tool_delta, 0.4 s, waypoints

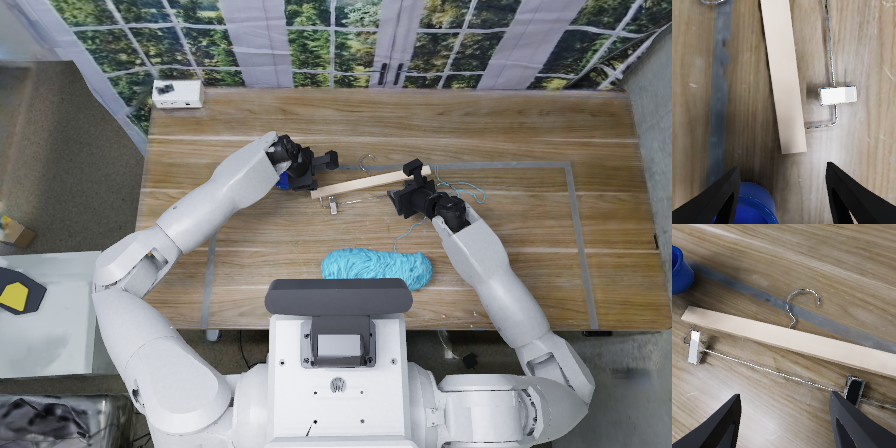R 180 1237 485, -47 68 57, 84 16 51, 55. L -51 1274 529, 34 94 4, 10 1 -100, 55. Camera 1371, 1 95 30, 100 -1 0

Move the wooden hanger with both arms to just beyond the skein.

R514536527516491470501 L543504516502506495501
